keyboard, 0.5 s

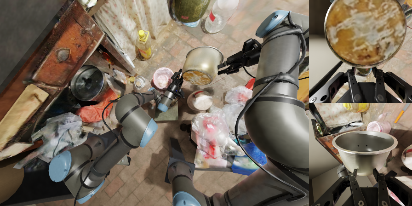R 313 539 216, -89 40 -23, 46 84 -29, 56. L 127 650 256, 51 1 86, 46 85 -27, 56. Camera 1097, -12 99 5, 99 12 0

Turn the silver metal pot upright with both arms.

R> a13 r38 s24 i11 q13 j3 x1 L> a21 r56 s11 i15 q3 j2 x1
